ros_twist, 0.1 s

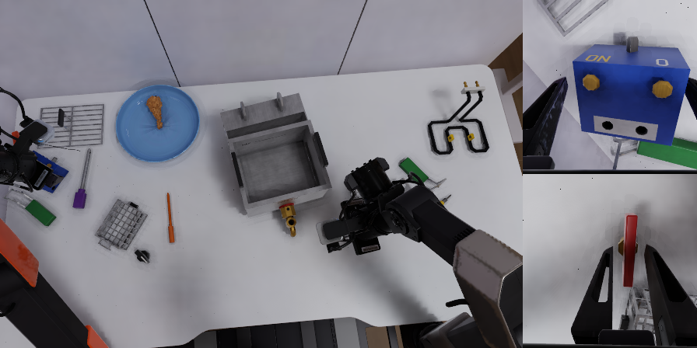R 243 -156 46, -5 34 -94, 99 14 0, 24. L 454 490 38, 27 7 -96, -57 -79 -21, 92. Camera 168 20 837, 27 -3 -96, -10 -100 0

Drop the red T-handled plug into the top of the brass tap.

right_twist: {linear: {x: -0.001, y: 0.007, z: -0.016}, angular: {x: 0.00, y: 0.00, z: 0.00}}
right_gripper: {position: 0.024}
left_twist: {linear: {x: -0.001, y: -0.005, z: 0.000}, angular: {x: 0.00, y: 0.00, z: 0.00}}
left_gripper: {position: 0.093}
